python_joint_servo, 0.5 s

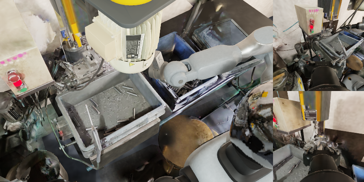R joints -151 -62 108 108 105 -2 46, 609 106 210, 81 50 -31, 52 -85 0, 25. L joints 162 -35 -141 -87 -52 31 80, 298 593 280, 70 -38 -60, -48 -88 0, 102. Camera -47 334 1031, 48 -24 -84, -44 -90 0
right.servo_j([-2.636, -1.090, 1.878, 1.889, 1.825, -0.041, 0.805])
right.gripper.move(0.025)
left.servo_j([2.825, -0.615, -2.469, -1.524, -0.909, 0.533, 1.404])
left.gripper.move(0.102)

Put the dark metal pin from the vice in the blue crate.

right.servo_j([-2.663, -1.396, 1.885, 1.547, 1.904, -0.049, 0.852])
